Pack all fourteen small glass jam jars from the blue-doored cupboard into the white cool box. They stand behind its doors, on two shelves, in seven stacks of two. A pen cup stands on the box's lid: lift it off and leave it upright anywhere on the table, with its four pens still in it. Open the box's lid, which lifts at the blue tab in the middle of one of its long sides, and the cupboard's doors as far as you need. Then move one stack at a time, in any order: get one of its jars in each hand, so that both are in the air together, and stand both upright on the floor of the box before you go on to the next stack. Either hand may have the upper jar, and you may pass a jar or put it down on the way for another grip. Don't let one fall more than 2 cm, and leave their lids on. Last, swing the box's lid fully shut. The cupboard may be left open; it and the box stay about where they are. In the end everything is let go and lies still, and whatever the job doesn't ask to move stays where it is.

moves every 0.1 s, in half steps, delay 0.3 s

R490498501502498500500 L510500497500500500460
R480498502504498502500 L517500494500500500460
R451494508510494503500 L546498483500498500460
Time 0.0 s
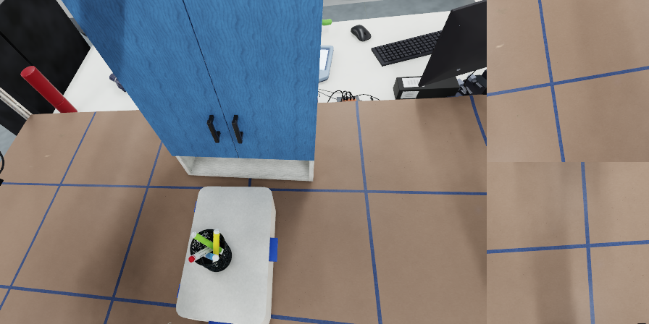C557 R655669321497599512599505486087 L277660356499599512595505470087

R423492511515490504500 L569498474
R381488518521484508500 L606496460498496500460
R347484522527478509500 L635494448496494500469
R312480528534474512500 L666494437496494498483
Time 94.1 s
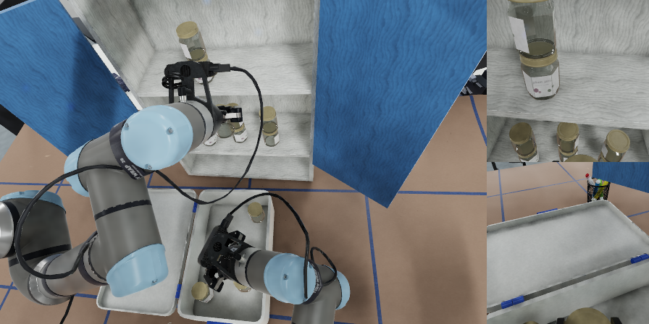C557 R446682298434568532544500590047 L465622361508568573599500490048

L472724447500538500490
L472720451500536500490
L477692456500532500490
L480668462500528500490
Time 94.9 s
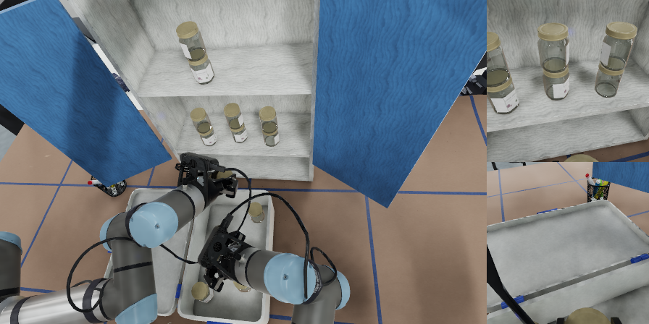C557 R446682298434568532544500590047 L458672349528568568593500462048

L497522492
L499512494
L500506496
L500504496
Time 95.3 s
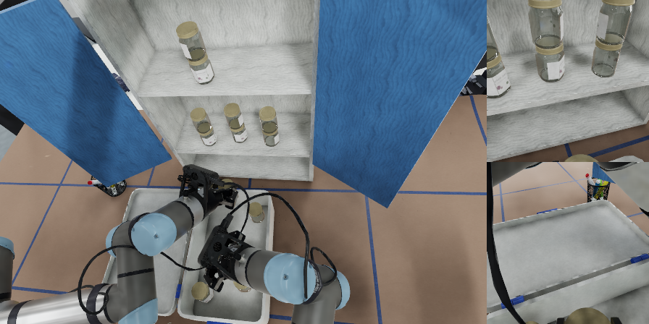C557 R446682298434568532544500590047 L457681348532568567590500457048

hold
hold
hold
hold
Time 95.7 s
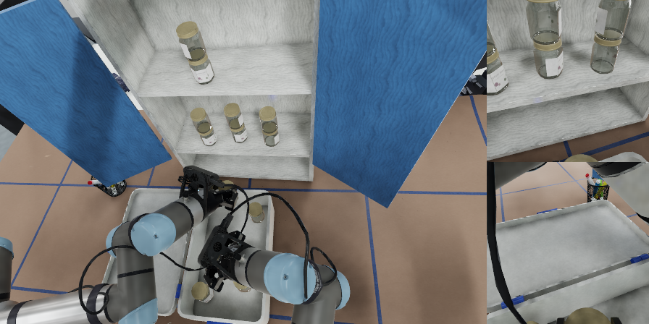C557 R446682298434568532544500590047 L457683347532568566590500456048

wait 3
R500510500 L500506500
R498518500 L498516498
R498544500502500498490 L498542498
R498568498 L496568496
R498598498 L496600498
R500622498 L496624498
R500626498 L498630500
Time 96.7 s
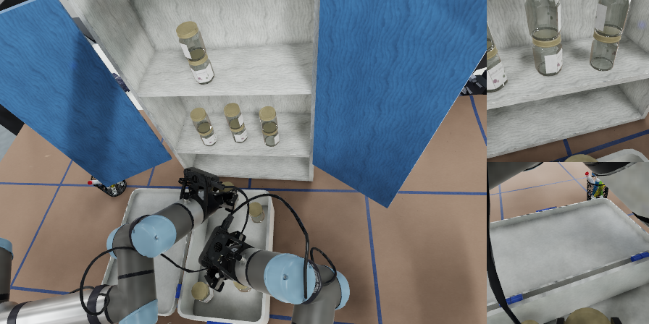C557 R446684298434568532544500590047 L457684347533568566590499456048

R500624498 L498626500
R500606498 L498608500
R500590498 L500590500
R500570498 L500570502
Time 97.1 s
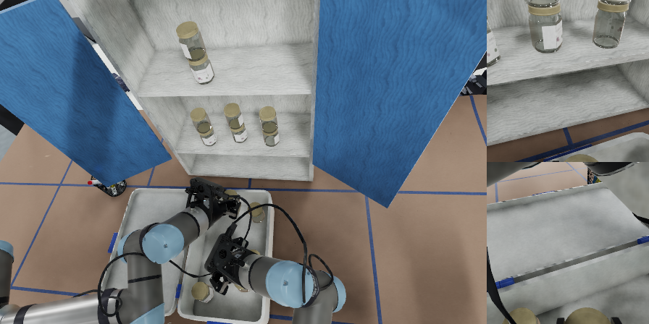C557 R446697298435568533544499590047 L457698346532568566590500456047

R500556498 L500556502
R500538498 L502538502
R500524498 L502524502
R498512498500498500514 L502512500500500502514
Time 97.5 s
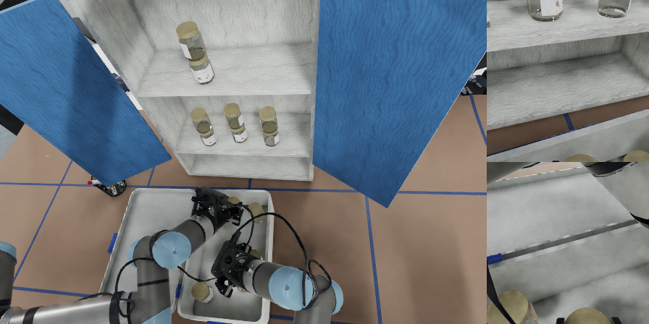C557 R446709298435569533544499590047 L456709346532568566590500456047

R498506498500498500511 L502504500500500502510
R498500498500498500511 L502500500500500500510
R500500498498500500511 L500500500500500500510
R502488498498500500509 L500488500500500500510
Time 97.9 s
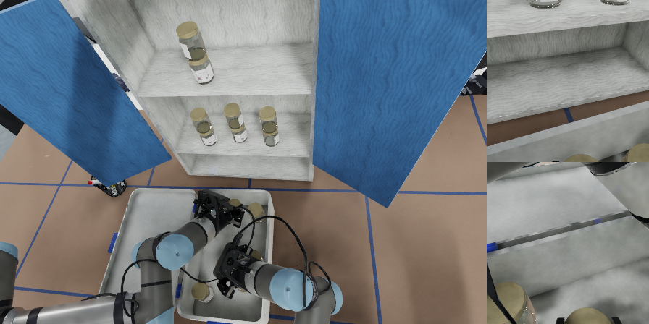C557 R446712298435568533544499590047 L456713346532568566590500456047

R502476500 L500478500
R500444500 L500446500
R502418502 L500416500
R507392505500502500500 L497374506500498500514
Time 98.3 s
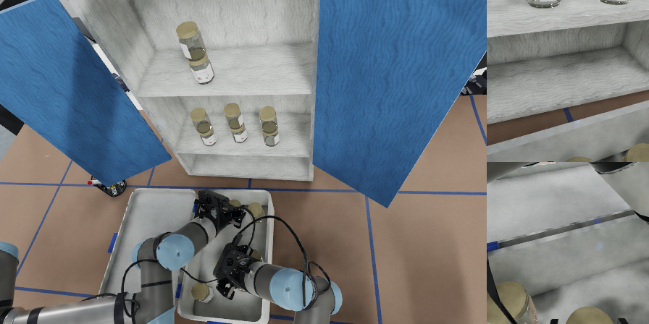C557 R446713298434569532543500590058 L457713346532568566590500456057

R509374507500504500500 L495338513500496500514
R524368513500512500514 L493308525500492502514
R536370518500518500514 L490286537498488502514
R560364529500530498514 L489272548496486502500
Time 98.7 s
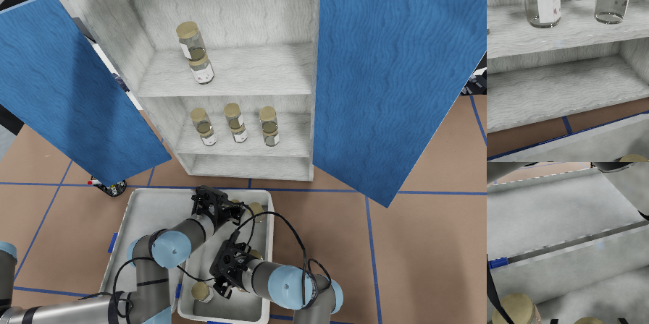C557 R446704297434569531543500590058 L457704346532568566590500456058

R579360537500540498514 L490262553496484500500
R602344547500552498500 L489258558496484500500
R619330555500560498500 L487258560496482500500
R625328556500564498500 L487256560494482501500
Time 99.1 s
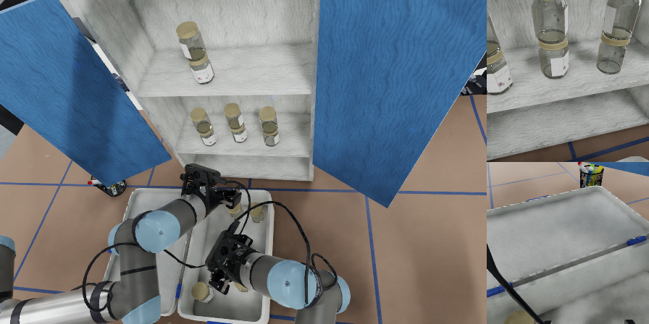C557 R449689299437569535549500587071 L457680350529569566592501460072

R625328556500564498500 L487256560494482501500
R612348549500558498500 L487256558494482501500
R600366543500550498500 L487256558494482501500
R578396533500538498500 L487256558496482500500
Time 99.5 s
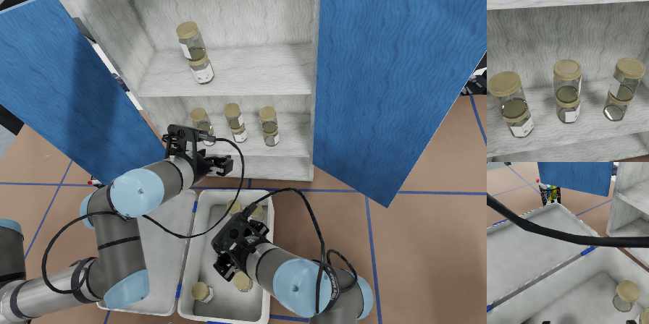C557 R462671305447570548568500574072 L456651357524570567594500466072

R559422525500528498500 L487256558496482500500
R538446518500518500500 L488262556496482500500
R523466511500512500500 L488268554496482500500
R515478506500506500500 L489296548496484500500
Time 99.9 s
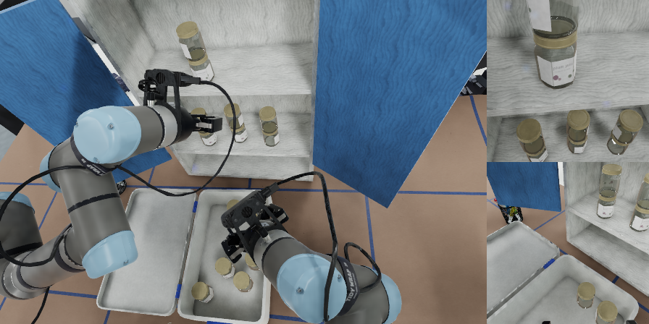C557 R474655310460571558582499558072 L455622365518572567596500474072

R508486503 L491320541496486500500
R504490504 L492362533496490500500
R504492502 L493396525498492500500
R502492502 L494432517
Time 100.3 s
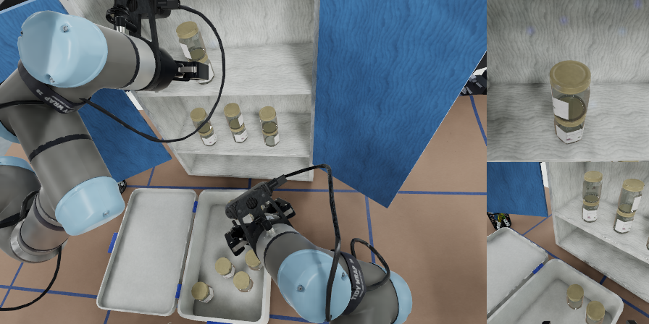C557 R477651312463571560585499553072 L454595371513573567598500481072

R502494502 L495460509
L496478504
L498488502
L498492502
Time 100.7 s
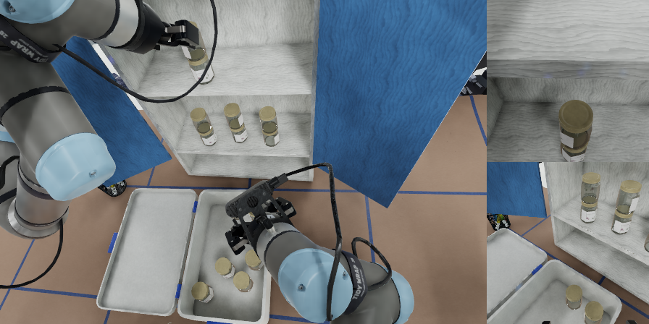C557 R477650312464571560585499552072 L453582374511574566599500484072

L498494502
L498496500
hold
hold
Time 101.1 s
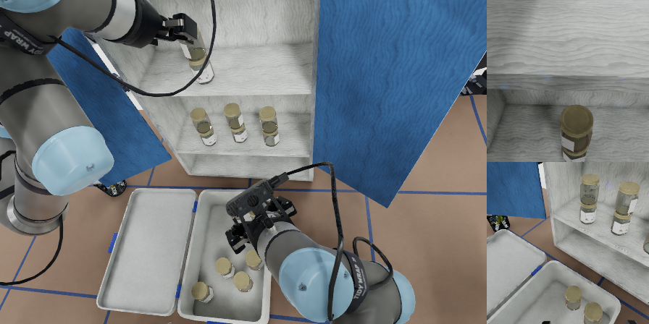C557 R478649312464571560585499552072 L453580375510574566599500485072

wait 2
L501504508
L502506518
L505514542
L506522566
L508532584
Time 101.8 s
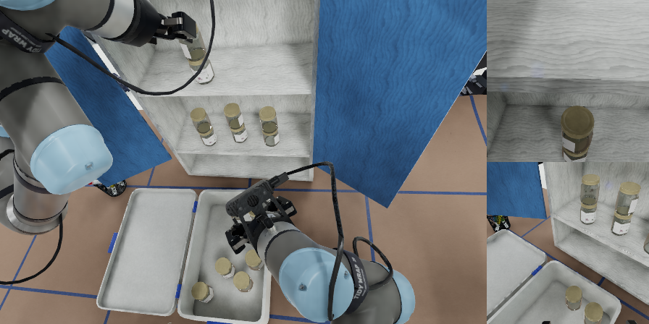C557 R478649312464571560585499552072 L453579375510574566599500485072

L509536594498500502500
L508540590
L508544584
L506542566
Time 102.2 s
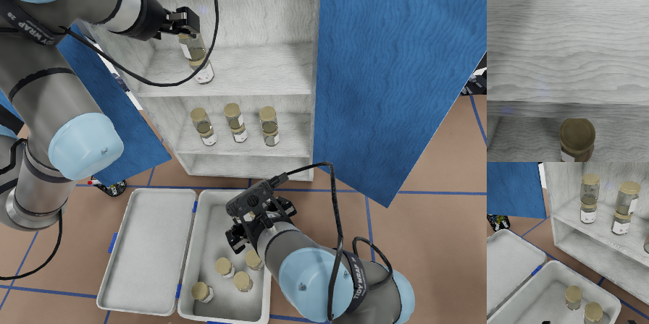C557 R478649312464571560585499552072 L454581381511574567599500485072

L504540552
L502530534
L501522522
L499514512500500500460
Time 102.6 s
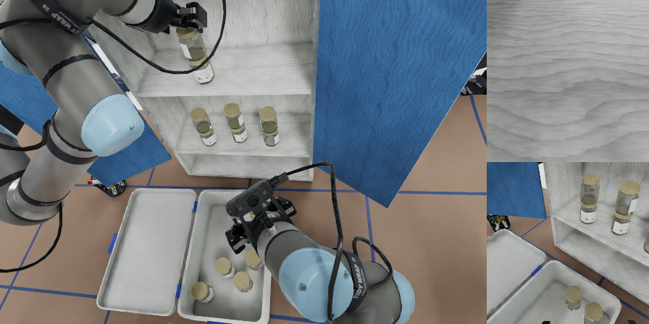C557 R478649312464571560585499552072 L455585391510574566599500484072

L497508508500500500460
L497506506500500500460
L496504504
L497494494498500500460
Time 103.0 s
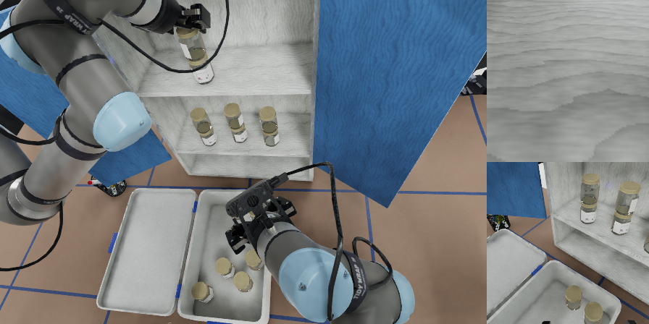C557 R478649312464571560585499552072 L455588394510574566599500484072

L496484484498500500460
L491478455498500500460
L489472425500500500460
L488472395
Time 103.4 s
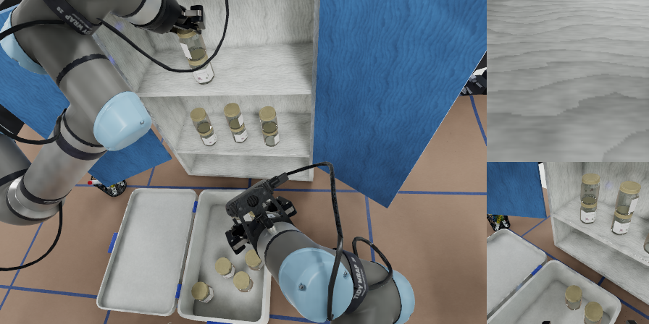C557 R478649312464571560585499552072 L455588394510574566599500484047

L487480373500504500490
L489502368500514500490
L487526369500522500490
L491564366500536500490
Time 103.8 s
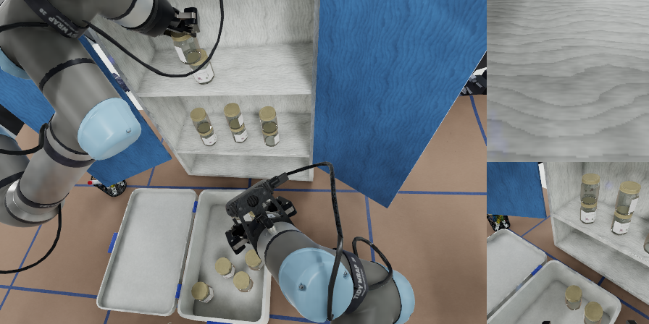C557 R478649312464571560585499552072 L454585387510575566599500484047

L492596364500550500490
L495628354500564500490
L496648343500574498490
L497662333500580498490
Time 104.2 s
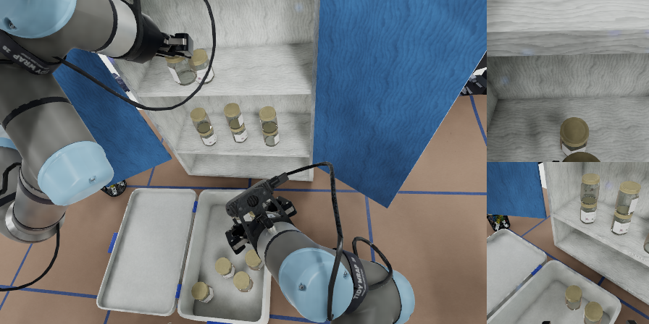C557 R478649312464571560585499552072 L452588372516575565597500476047

L496668327500584498490
L496672325500586498490
L494672324500586500490
R495492511500504502500 L493674322500588500490
